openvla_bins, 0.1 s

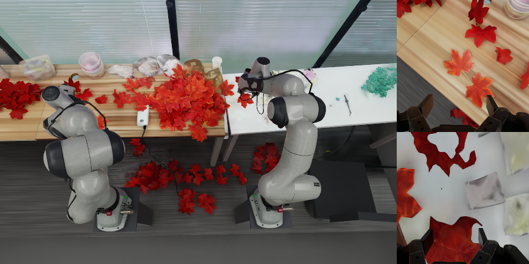R 323 -241 1519, -5 40 92, 98 18 -2, 73. L -683 -111 1240, -25 12 96, 77 -58 27, 87. Camera 1323, 2 -41 -91

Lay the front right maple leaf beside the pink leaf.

129 129 133 128 127 127 168 123 128 120 129 132 142 255
